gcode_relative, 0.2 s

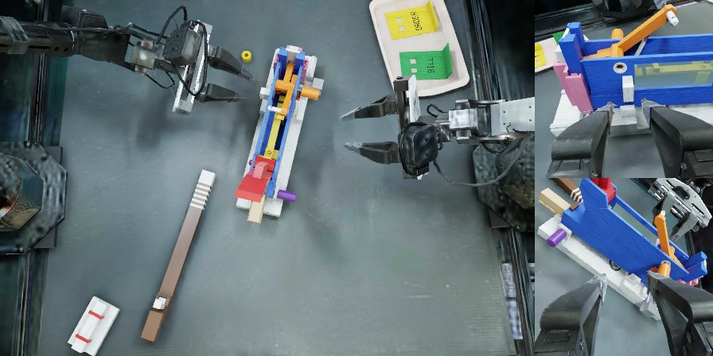R 52 -125 147, 11 90 -42, 82 15 55, 36. L 153 36 108, -23 -92 -30, -96 27 -7, 24. Camera -199 8 874, 24 0 -97, -4 -100 -1

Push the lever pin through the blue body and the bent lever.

T1 G91 G1 X9.8 Y-4.0 Z3.3 A3.2 B5.7 C-4.6 S36.4
T2 G91 G1 X0.0 Y0.0 Z0.0 A0.0 B0.0 C0.0 S24.0
